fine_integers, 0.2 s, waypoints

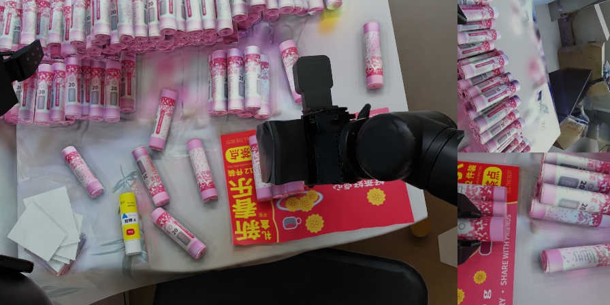R 333 -65 34, 18 41 -89, 19 -91 -38, 22. L 465 331 259, 78 -22 -58, -27 -96 0, 105. Camera 141 -197 852, 22 28 -94, 6 -96 -27
33337,-6503,3362,-27085,-2027,-3077,2235,46515,33112,25903,26650,-3650,13667,10460

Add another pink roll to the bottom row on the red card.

33266,-6416,3456,-27095,-1991,-3036,3822,46515,33112,25903,26650,-3650,13667,10460
